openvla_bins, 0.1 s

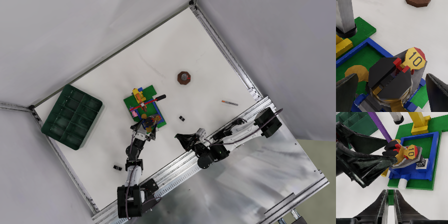R 52 120 1229, -76 -63 16, 60 -59 54, 8. L -101 60 1307, 39 -90 20, 92 37 -14, 75. Camera 1425, 0 -8 -100

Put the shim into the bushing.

128 128 128 128 128 128 0 125 132 124 128 128 127 225
